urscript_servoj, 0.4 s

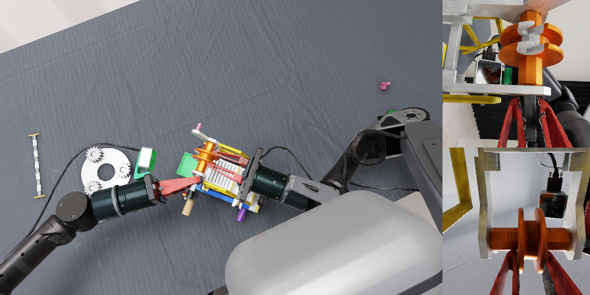R joints -2 150 -31 -123 -71 -112, 337 20 271, 74 67 -1, -67 74 0, 19. L joints -17 126 -64 -84 37 20, 322 80 260, -18 -98 1, 1 1 100, 9. Camera 217 68 923, 21 -10 -97, -44 -90 0
servoj([-0.0348, 2.6100, -0.5395, -2.1462, -1.2386, -1.9468]) # right
rq_move(201) # right
servoj([-0.2929, 2.2007, -1.1192, -1.4644, 0.6537, 0.3508]) # left
rq_move(230) # left

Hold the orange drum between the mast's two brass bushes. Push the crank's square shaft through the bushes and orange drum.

rq_move(255) # right
servoj([-0.2935, 2.2061, -1.1209, -1.4656, 0.6487, 0.3483]) # left
rq_move(183) # left
